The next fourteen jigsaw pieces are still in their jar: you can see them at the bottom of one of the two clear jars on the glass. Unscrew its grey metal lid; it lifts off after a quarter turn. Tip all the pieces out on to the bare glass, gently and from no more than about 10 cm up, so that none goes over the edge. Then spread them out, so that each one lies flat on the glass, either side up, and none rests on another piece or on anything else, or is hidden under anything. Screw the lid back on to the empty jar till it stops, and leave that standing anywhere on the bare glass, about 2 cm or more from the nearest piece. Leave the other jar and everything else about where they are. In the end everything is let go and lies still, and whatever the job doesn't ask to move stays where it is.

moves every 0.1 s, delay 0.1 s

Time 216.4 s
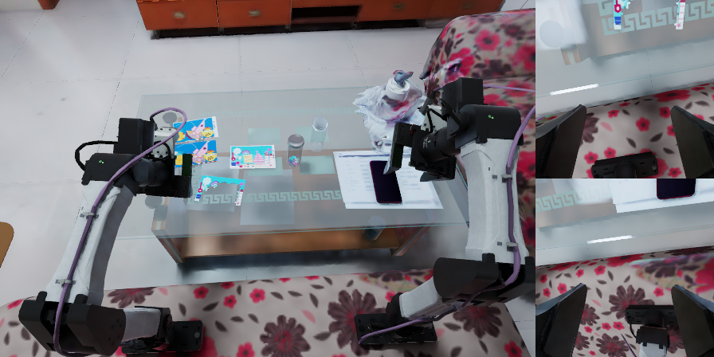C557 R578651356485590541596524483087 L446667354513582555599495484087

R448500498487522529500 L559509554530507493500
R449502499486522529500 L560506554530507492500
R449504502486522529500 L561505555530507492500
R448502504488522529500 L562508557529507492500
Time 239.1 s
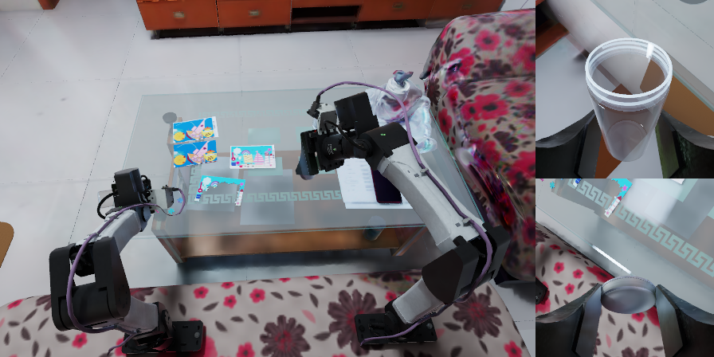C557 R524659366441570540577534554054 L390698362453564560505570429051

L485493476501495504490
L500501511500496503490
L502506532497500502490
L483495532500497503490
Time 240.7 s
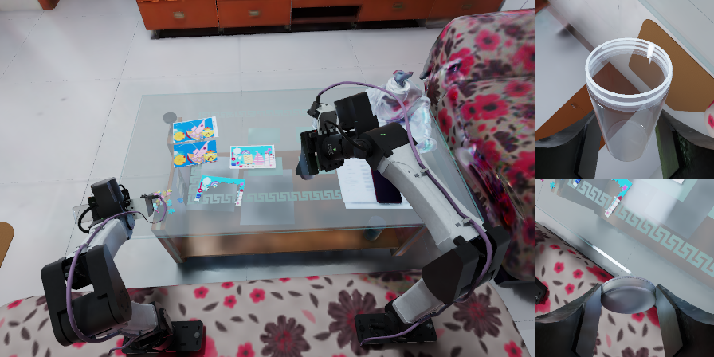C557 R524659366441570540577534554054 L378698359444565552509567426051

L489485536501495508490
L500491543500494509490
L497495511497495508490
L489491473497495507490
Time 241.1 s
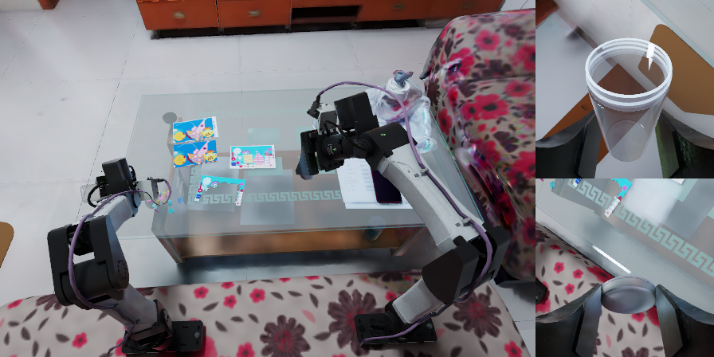C557 R524659366441570540577534554054 L378696373441562552506568427051

L487485456496494510490
L494485460494494514490
L504485481491497518490
L507486491489498519490
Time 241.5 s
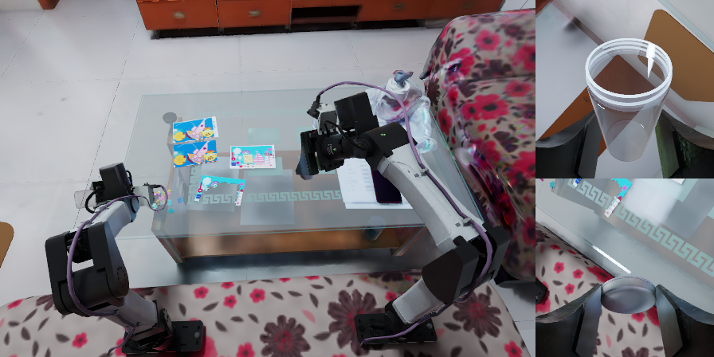C557 R524659366441570540577534554054 L374694363434559547504565424051

L505483493489498520490
L502483493490496520490
L500488492492496516490
L500493492495496511490
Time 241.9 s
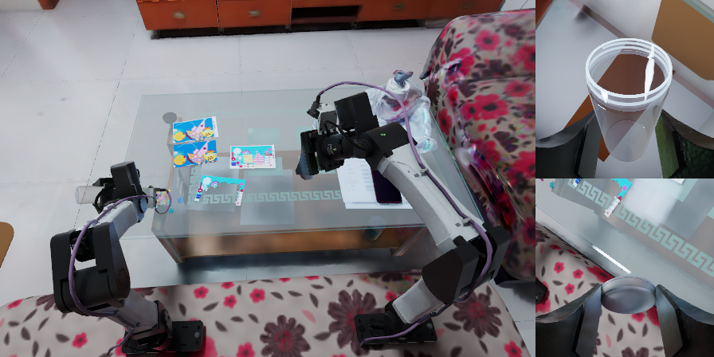C557 R524659366441570540577534554054 L376689364427553543494558419051

L499497492496497508490
L500498493497497506490
L501500493498497505490
L501501493498497504490
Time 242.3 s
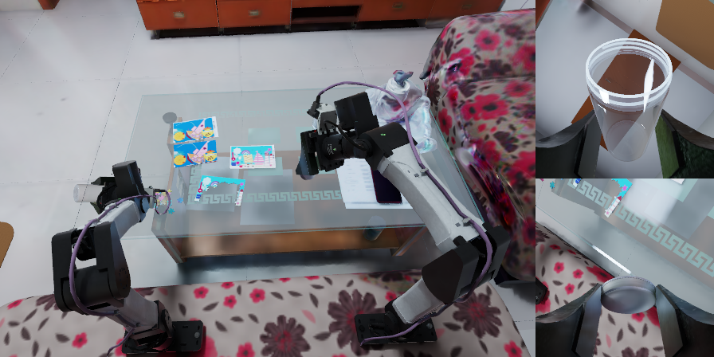C557 R524659366441570540577534554054 L375688363424550542493557418051

L501502494498498503490
L501503495498499502490
L501502497
hold
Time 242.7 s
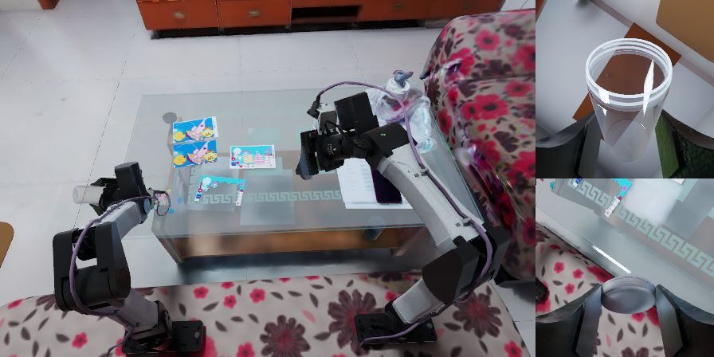C557 R524659366441570540577534554054 L375688362422549540492555417051

hold
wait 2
L500501500503500496490
L500501500505500492490
L501500499512501481490
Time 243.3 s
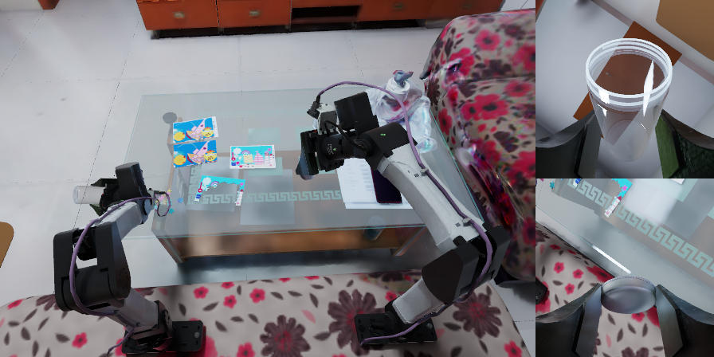C557 R524659366441570540577534554054 L375688362422549540493556417051

L501499498519502471490
L506494499525503463490
L511487503530504459490
L535488512531509459490
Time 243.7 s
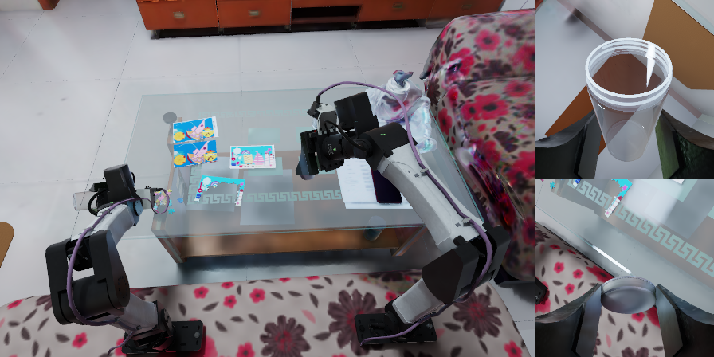C557 R524659366441570540577534554054 L375690359437560549510568428051

L556492518530513460490
L577495522527516465490
L591502522523518469490
L597503522521519472490
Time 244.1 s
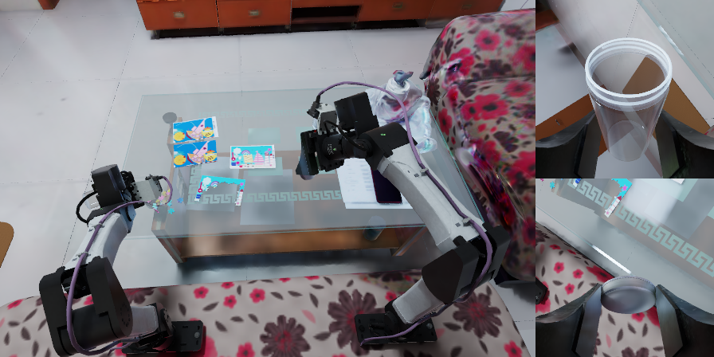C557 R524659366441570540577534554054 L392689363463562569525579443051

L592497523522517474490
L588488525524515475490
L586483527526514476490
L586481527526514476490
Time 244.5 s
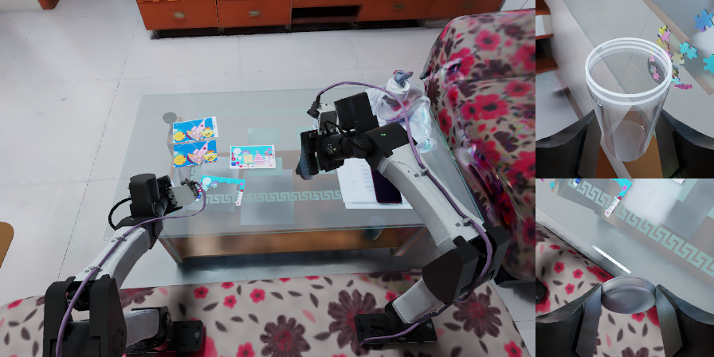C557 R524659366441570540577534554054 L421693368489557582531580449051

L586479527527514476490
L585479527526513475490
L584482527525513475490
R498503501 L582480527525512475490
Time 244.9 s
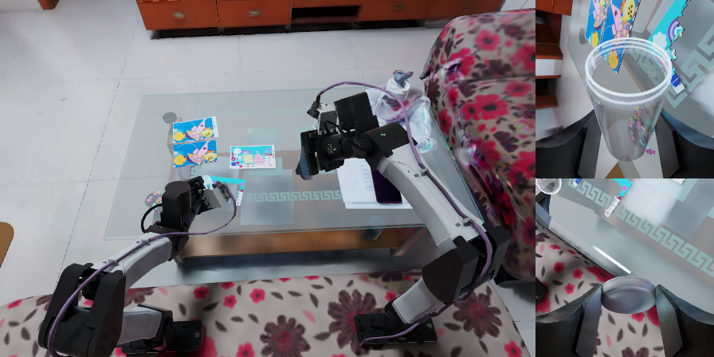C557 R524659366441570540577534554054 L449695373514542590539581456051

R495505503498499499490 L581475527526511475490
R488513507495498497490 L581471527527511474490
R483518512493497495490 L582467527528512473490
R478519514492496493490 L580460529529512473490
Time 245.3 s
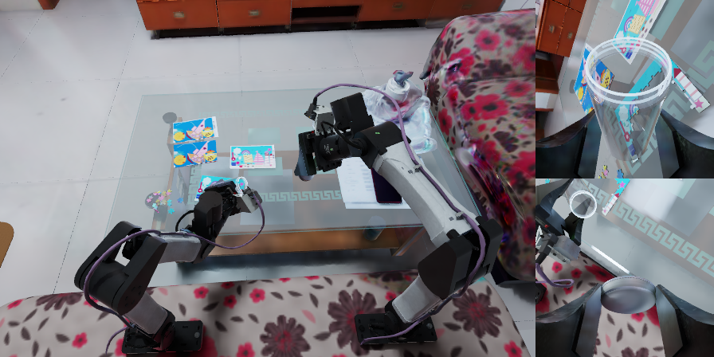C557 R521665369442573536577535553054 L475701376532527591546579460051

R476519510491494492490 L580452531530512472490
R480517507492495492490 L563450525527509475490
R485517504493496493490 L546454518522507478490
R491513501495498494490 L524459511516504484490
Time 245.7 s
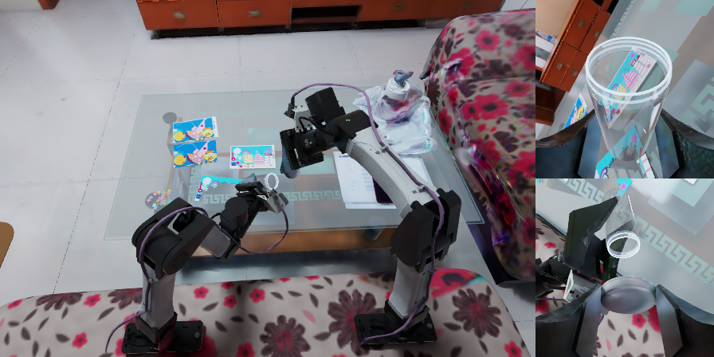C557 R513673375444578527576536553054 L497698382545503589556577469051

R493509500497498496490 L513465508511502488490
R495504499499499497490 L508472506508502491490
R497501499 L507477506506502492490
R498498499 L507479505506502493490
